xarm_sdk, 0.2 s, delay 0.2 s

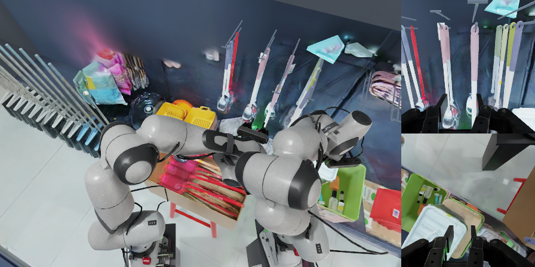R 278 -522 935, -4 0 -100, 0 100 -1, 30. L 449 -233 1038, 86 -47 -18, -48 -88 -1, 48. Camera -154 39 1988, 51 0 -86, -5 -100 -2
right.set_servo_cartesian([277.9, -522.5, 935.2, -179.7, -2.4, 179.8])
right.set_gripper_position(288)
left.set_servo_cartesian([448.5, -233.1, 1038.3, -178.3, -79.6, -30.3])
left.set_gripper_position(463)

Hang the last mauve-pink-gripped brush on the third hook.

finish()
